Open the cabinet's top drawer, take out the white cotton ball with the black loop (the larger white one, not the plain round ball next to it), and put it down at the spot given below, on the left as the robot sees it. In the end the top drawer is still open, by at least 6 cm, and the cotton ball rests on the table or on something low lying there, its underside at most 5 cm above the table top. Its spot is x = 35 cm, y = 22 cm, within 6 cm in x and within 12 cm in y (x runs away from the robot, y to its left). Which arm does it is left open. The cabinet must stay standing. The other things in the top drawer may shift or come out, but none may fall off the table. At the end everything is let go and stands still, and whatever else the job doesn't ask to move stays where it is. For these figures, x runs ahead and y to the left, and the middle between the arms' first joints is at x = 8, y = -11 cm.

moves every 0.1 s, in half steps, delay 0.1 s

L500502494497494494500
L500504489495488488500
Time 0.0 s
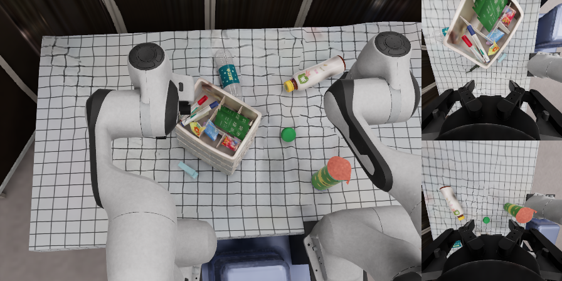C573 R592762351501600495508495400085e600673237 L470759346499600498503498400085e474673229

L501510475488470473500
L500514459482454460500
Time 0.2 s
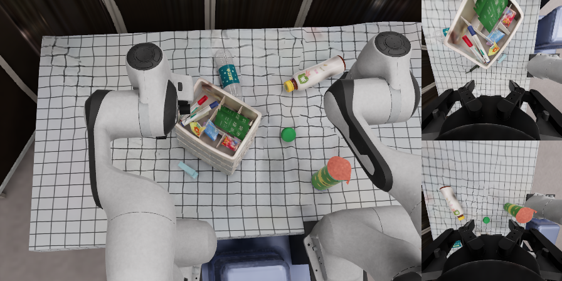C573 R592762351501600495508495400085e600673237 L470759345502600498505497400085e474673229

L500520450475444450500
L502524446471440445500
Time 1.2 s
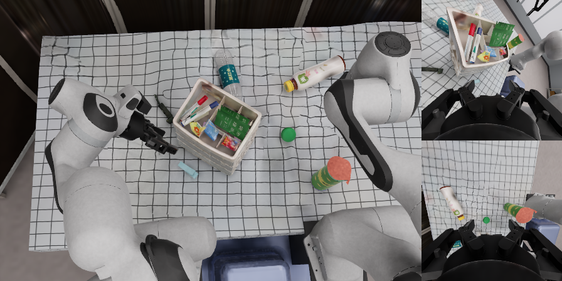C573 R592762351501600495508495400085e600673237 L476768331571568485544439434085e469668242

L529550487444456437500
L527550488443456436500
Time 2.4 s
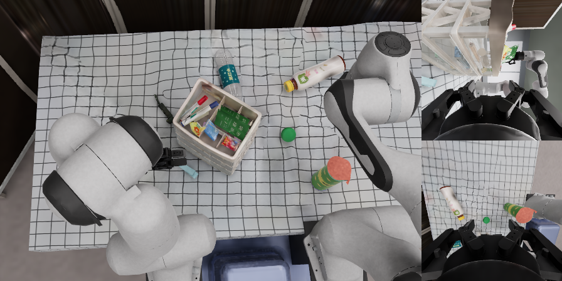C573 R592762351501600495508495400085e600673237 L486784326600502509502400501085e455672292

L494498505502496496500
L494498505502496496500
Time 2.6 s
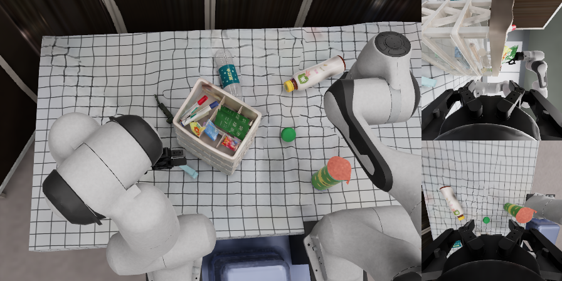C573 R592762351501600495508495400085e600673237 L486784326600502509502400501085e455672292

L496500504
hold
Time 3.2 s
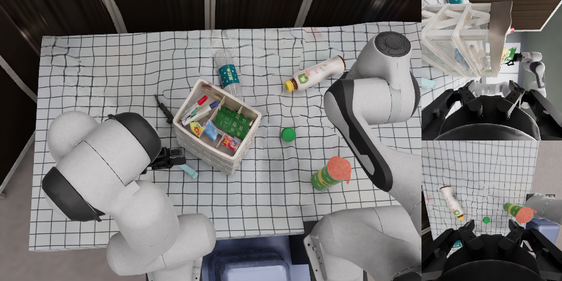C573 R592762351501600495508495400085e600673237 L485784327599500511500400500085e455673294

hold
hold
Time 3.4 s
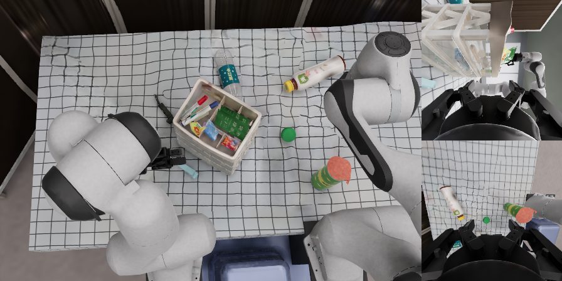C573 R592762351501600495508495400085e600673237 L485784327599500511500400500085e454673294

L518506511
L535512522498498504500
L557514526
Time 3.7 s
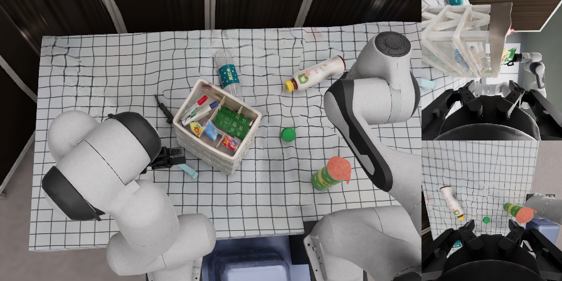C573 R592762351501600495508495400085e600673237 L485784328599500512500400500085e455673294

L573518522497502506500
L572518515497504506500
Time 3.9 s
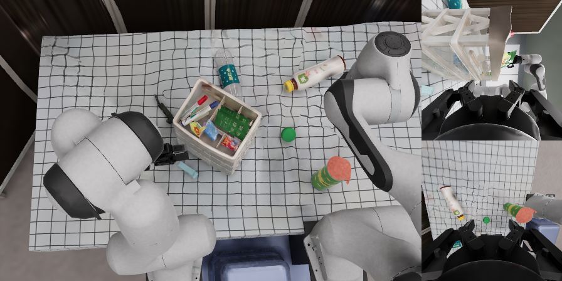C573 R592762351501600495508495400085e600673237 L488784331599500513500400499085e456673295

L562516508497504506500
L541512503497502506500
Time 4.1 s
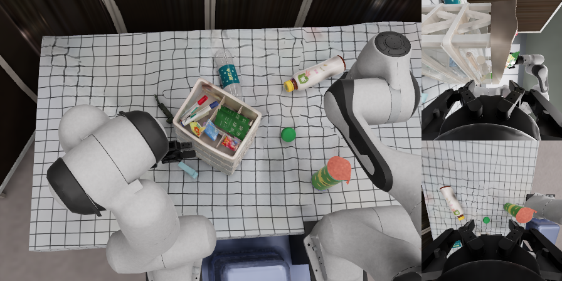C573 R592762351501600495508495400085e600673237 L493785332599499513500400499085e457673296

L524510497497502506500
L515504489498502504500
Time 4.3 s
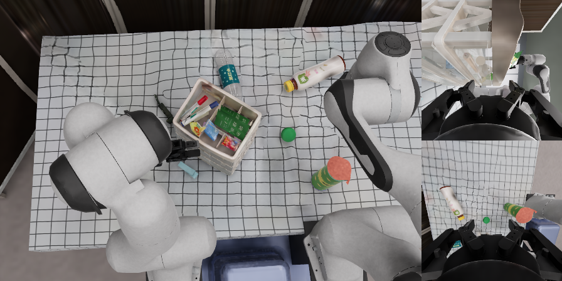C573 R592762351501600495508495400085e600673237 L496785333599499512499400500085e458673296

L509498483499504501500
L509498483
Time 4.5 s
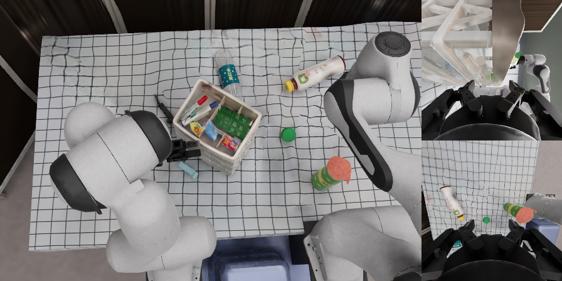C573 R592762351501600495508495400085e600673237 L496785333599499512499400500085e458673296

L508498485
L508498485
L508498485
L508498485
L508498485
L506498486
L506496489
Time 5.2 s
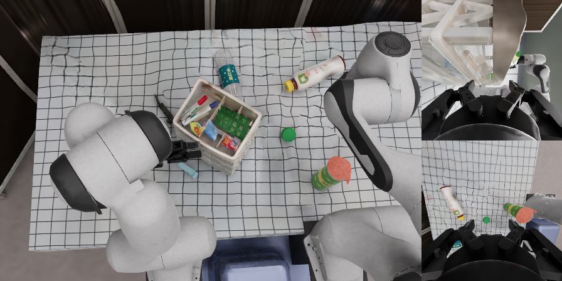C573 R592762351501600495508495400085e600673237 L496785332599499512499400500085e458673296

L503496494
L503498497
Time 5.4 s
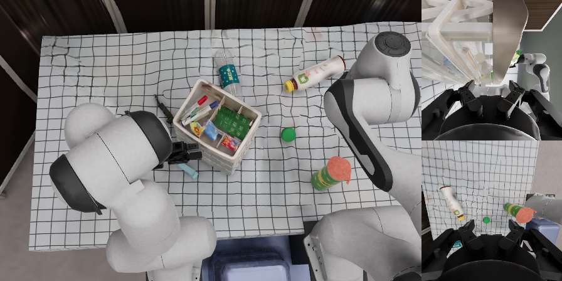C573 R592762351501600495508495400085e600673237 L497785331599499511499400500085e458673296

hold
hold
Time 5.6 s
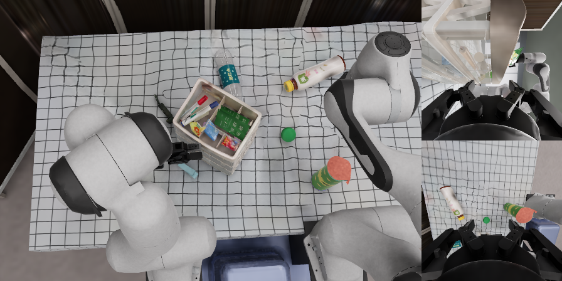C573 R592762351501600495508495400085e600673237 L497784331599499510499400500085e458673295

L509504516
L517504533496498501500
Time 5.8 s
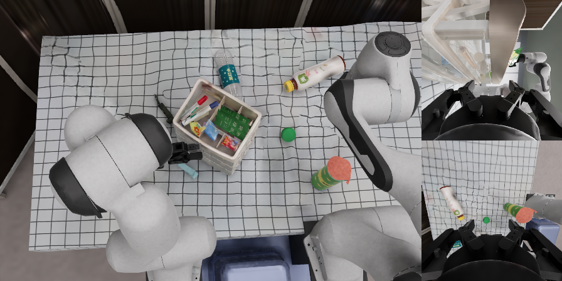C573 R592762351501600495508495400085e600673237 L497785331600500510500400499085e459672295

L518502537
L517502539
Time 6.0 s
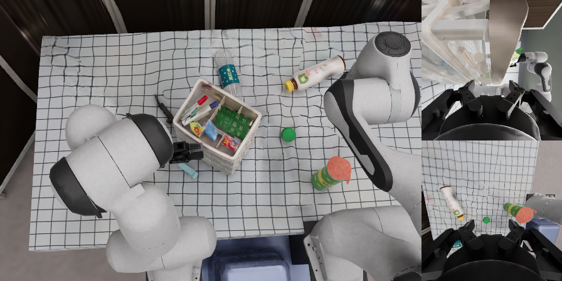C573 R592762351501600495508495400085e600673237 L499785332600500510500400499085e459672295

L509498530
L505496526
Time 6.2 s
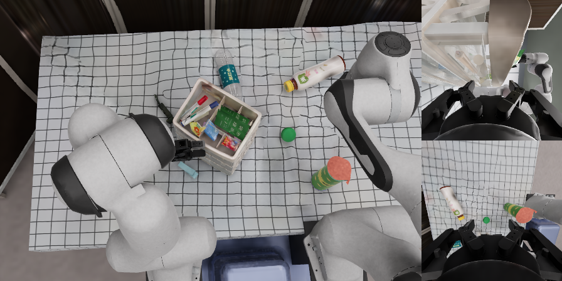C573 R592762351501600495508495400085e600673237 L500785333600500510500400500085e460672295

L499488520
L499482517
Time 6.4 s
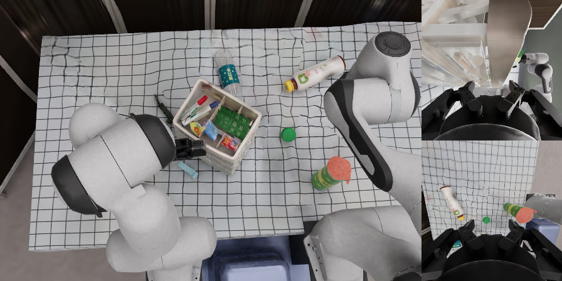C573 R592762351501600495508495400085e600673237 L500784333600500509500400500085e460672294

L499478514
L500476511499498499500
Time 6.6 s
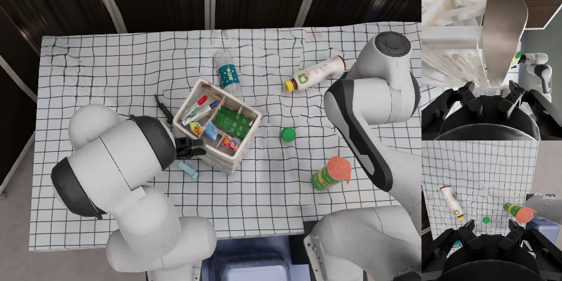C573 R592762351501600495508495400085e600673237 L500783334600500509500400500085e460672293

L497480503
L496478498
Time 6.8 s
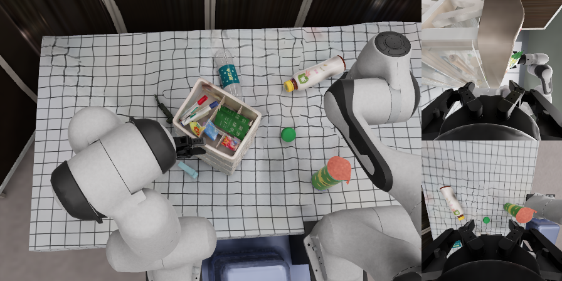C573 R592762351501600495508495400085e600673237 L500783334600501510501400500085e460671292

L489474488
L484470480
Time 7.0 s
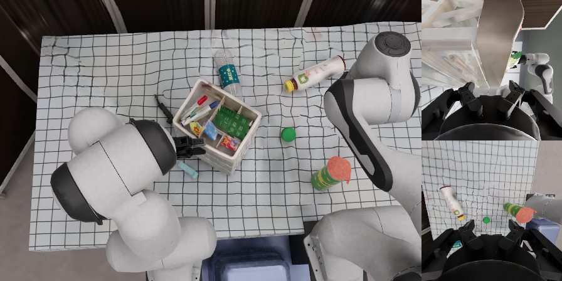C573 R592762351501600495508495400085e600673237 L500783334600502509502400500085e460671291

L474468469
L467466462499496496500
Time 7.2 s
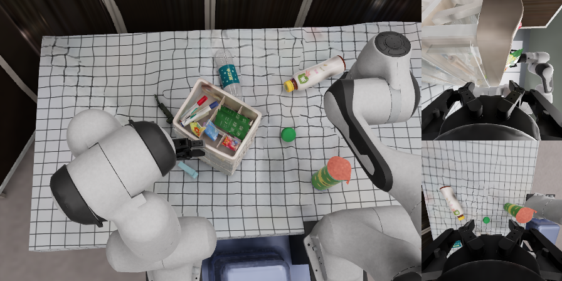C573 R592762351501600495508495400085e600673237 L499783332600502508502400500085e460671290

L462468456500494494500
L461470455499494493500
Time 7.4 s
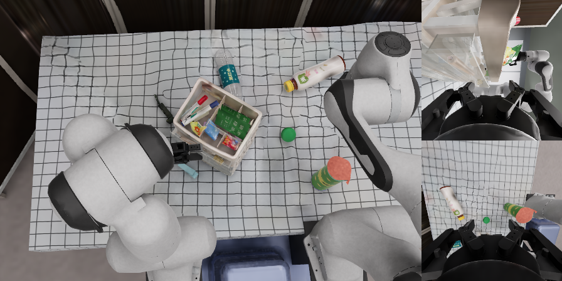C573 R592762351501600495508495400085e600673237 L496782328600503508503400500085e459670287

L459472453499494493500
L461474452500494492500
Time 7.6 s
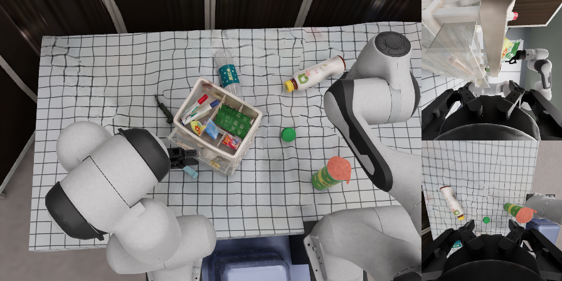C573 R592762351501600495508495400085e600673237 L494782325600504508504400500085e458669285

L462474453500496492500
L463472455502496490500
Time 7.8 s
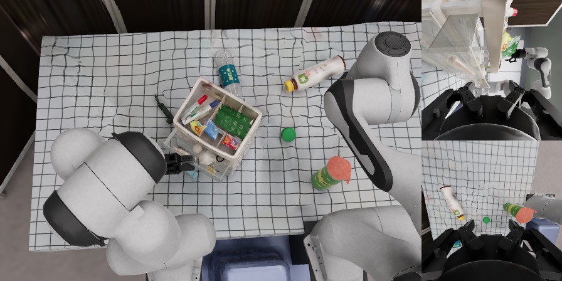C573 R592762351501600495508495400085e600673237 L491782321600504508504400501085e457669283

L466472461503496492500
L469474463505496490500
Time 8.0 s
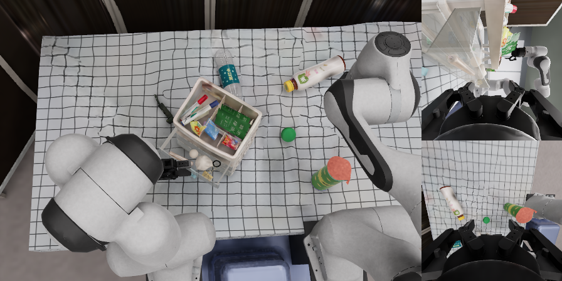C573 R592762351501600495508495400085e600673237 L488782316600504508504400502085e456669281

L475474474505496490500
L481474479505496490500
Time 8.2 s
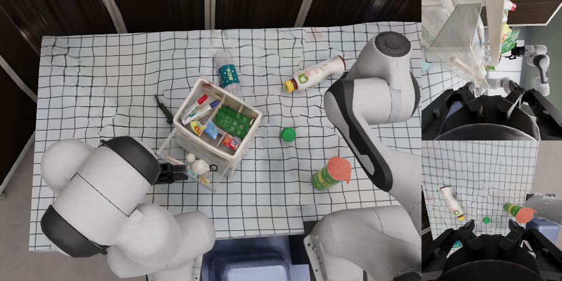C573 R592762351501600495508495400085e600673237 L487782314600504508504400502085e456668280

L486490488505496490500
L490504495505496490500
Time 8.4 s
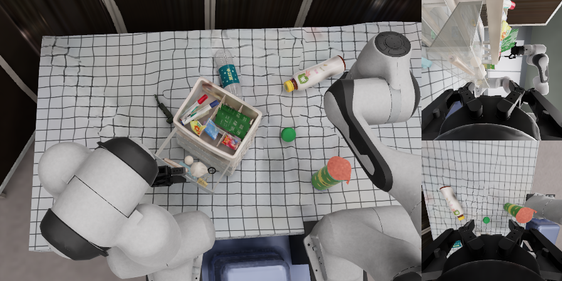C573 R592762351501600495508495400085e600673237 L486781313600504509504400502085e455668279

L493518498503496492500
L492534500502496490500
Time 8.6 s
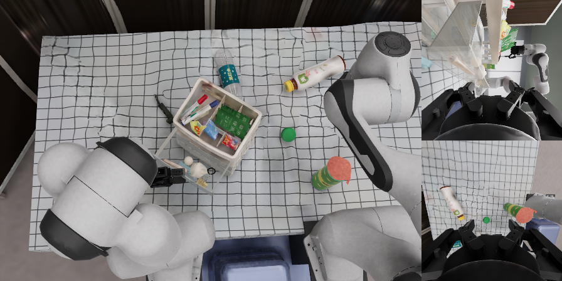C573 R592762351501600495508495400085e600673237 L486782312600504509504400501085e455669280

L483528494502498490500
L476520489503498489500
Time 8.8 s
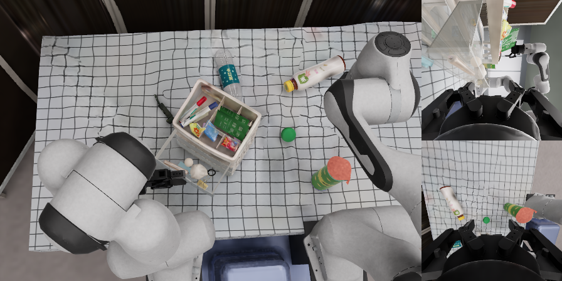C573 R592762351501600495508495400085e600673237 L486784311600503509503400500085e454670283

L468504483503498489500
L461490476503498489500
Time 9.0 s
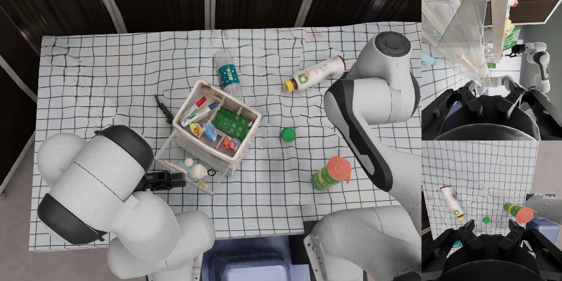C573 R592762351501600495508495400085e600673237 L485785310600503509503400499085e453671286

L466494487500498492500
L472502502497494497500
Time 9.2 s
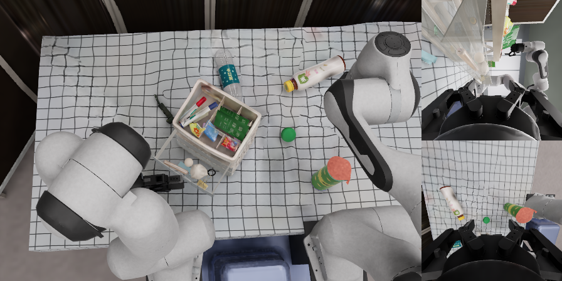C573 R592762351501600495508495400085e600673237 L483785308600502508502400499085e452671287

L481506506497496497500
L486504505
